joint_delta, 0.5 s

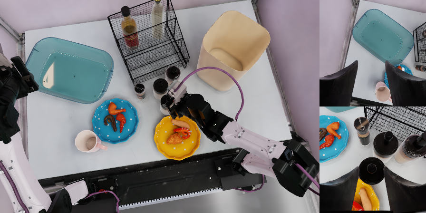R joints 40 75 35 13 0 0, 286 -59 132, 68 59 -44, 65 -76 0, 49. L joints 9 85 112 -64 -1 -1, 353 371 384, 80 15 -59, 18 -98 0, 54. Camera 25 17 1046, 26 -4 -97, -17 -99 -1

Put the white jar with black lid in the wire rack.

R500500508500500500499 L499497499501498499501
